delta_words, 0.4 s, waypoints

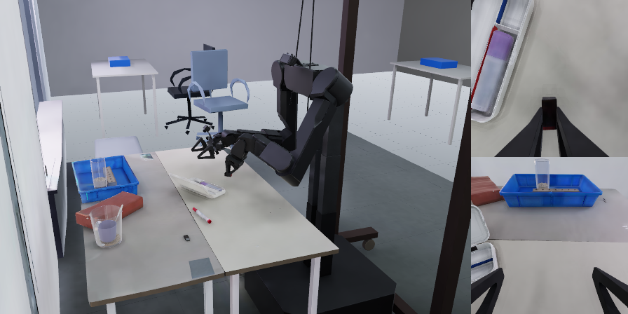R -182 701 1972, -88 36 -33, -36 -2 93, 99. L -28 739 1820, -38 91 16, 38 -1 93, 14. Camera 797, 0 34 94, 100 0 0

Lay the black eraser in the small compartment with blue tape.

R right 0 tipaway 0 L left 136 up 25 away 10 cw 19 close 14
